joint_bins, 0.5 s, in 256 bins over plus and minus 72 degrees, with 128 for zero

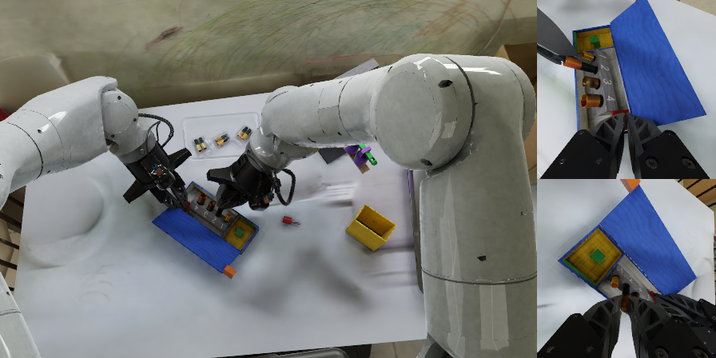R joints 23 -88 -70 -90 7 -37 -11, 359 32 58, -23 51 -83, 4 86 52, 10. L joints -6 -65 51 -67 -41 -40 -62, 373 125 28, -45 -32 -84, -57 82 -1, 0. Camera 102 -4 864, 34 -6 -94, -12 -99 2

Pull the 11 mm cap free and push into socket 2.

127 128 128 128 128 129 128 0 128 128 128 128 128 128 128 0
